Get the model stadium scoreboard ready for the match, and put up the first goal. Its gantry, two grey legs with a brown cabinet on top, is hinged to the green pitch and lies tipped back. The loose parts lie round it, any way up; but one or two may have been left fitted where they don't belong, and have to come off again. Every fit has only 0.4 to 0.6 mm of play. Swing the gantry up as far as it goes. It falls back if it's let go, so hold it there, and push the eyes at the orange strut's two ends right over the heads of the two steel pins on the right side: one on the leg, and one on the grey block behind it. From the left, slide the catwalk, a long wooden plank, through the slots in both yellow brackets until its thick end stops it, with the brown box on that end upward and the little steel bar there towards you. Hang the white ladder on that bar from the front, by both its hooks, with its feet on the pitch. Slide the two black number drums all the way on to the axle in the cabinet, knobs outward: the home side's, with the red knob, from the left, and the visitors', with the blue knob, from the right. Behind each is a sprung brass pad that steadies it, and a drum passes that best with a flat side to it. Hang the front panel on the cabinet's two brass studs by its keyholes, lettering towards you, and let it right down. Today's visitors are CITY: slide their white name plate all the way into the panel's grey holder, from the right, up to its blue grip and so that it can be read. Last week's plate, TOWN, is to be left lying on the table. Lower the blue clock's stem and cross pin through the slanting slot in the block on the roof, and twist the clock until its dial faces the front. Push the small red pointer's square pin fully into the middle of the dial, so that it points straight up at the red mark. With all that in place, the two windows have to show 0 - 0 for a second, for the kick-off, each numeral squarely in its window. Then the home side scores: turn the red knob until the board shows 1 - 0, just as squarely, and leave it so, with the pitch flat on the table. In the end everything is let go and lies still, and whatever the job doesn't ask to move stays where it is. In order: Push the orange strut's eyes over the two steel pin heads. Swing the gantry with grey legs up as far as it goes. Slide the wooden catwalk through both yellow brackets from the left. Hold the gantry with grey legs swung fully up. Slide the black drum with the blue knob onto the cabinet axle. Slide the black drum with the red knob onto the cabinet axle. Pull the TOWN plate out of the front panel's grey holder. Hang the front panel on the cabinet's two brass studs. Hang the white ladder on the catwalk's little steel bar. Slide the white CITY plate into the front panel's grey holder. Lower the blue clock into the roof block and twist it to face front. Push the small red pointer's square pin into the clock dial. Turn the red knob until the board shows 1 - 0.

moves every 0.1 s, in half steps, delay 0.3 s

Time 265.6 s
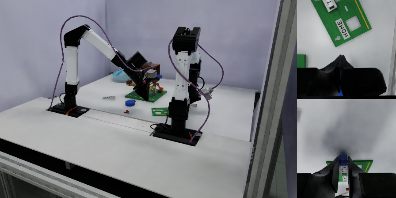C521 R550623549499600500504500400015 L508612547567570476462505407000

L505514490
L505500490
L509492489
L509488489
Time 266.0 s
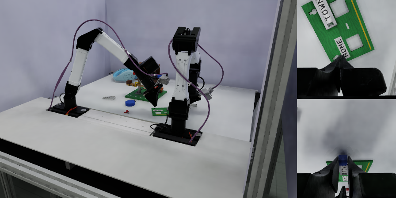C521 R550623549499600500504500400015 L516619544561576478466500406000

L509488489
L509488489
L509488491
L509488491
L508488497
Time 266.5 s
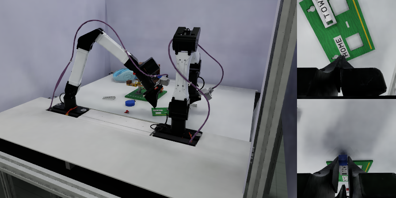C521 R550623549499600500504500400015 L516620544560577479467500406000

L510490499
L508490501
L506494500
L504496500
